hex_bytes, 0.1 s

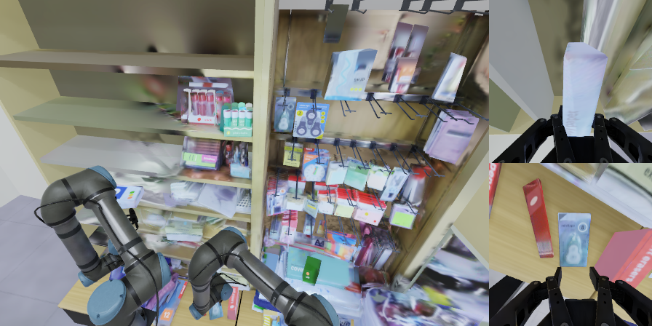R -177 1503 699, 4 100 -9, 96 -2 29, 57. L -678 869 919, -42 1 91, 1 100 -1, 48. Camera 1586, 0 56 83, 100 0 0

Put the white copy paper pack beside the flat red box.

80080080080080080057E801804801800800800E5A
